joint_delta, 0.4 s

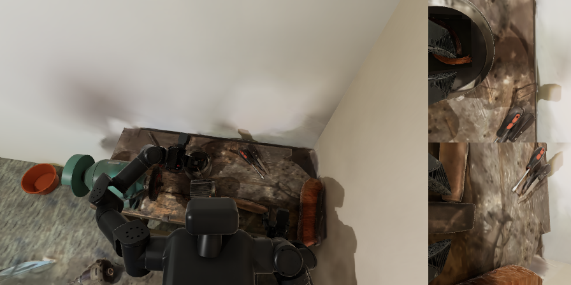R joints 63 -20 -17 -162 -49 41 -37, 248 -292 60, 71 -15 -69, -21 -98 -1, 64. L joints -58 45 -56 -96 111 57 35, 513 79 84, 36 -46 -81, -41 -86 30, 21. Camera -141 -29 1297, 54 3 -84, 3 -100 -1

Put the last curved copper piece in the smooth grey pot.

R500500500500500500500501 L502560527413586484585501
